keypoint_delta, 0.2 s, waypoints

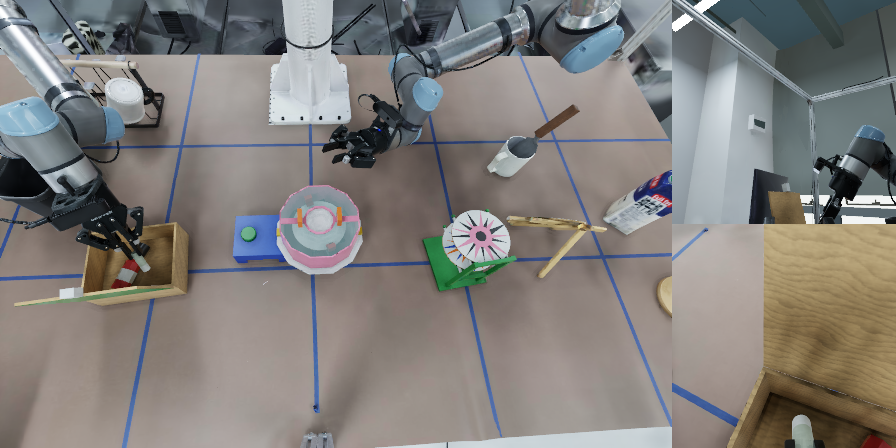R -413 687 240, 26 84 -47, -87 0 -49, 16. L 18 624 468, -74 -37 -57, -60 -2 80, 36. Camera 823, 4 91 42, 100 -4 0

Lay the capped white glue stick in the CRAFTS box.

R499502500486500492513499507 L500500500497500504503500496
